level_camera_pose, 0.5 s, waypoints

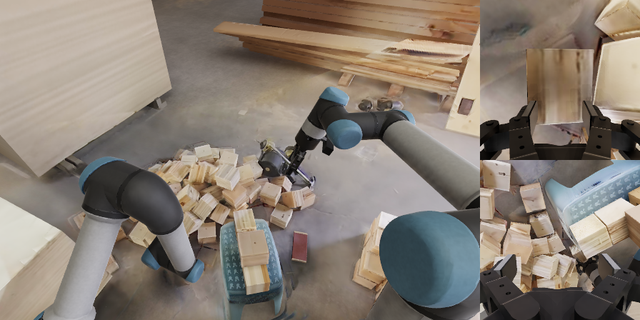R 165 651 615, -36 93 -7, -29 -18 -94, 85. L -303 1112 527, -11 99 13, -25 -15 96, 46. Camera 1226, -2 71 71, 100 2 0
R541663404464593493471482406085 L424778382489599513475485596046

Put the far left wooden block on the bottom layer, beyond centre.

R541663404465593493471482406085 L435778382479595524476471593046
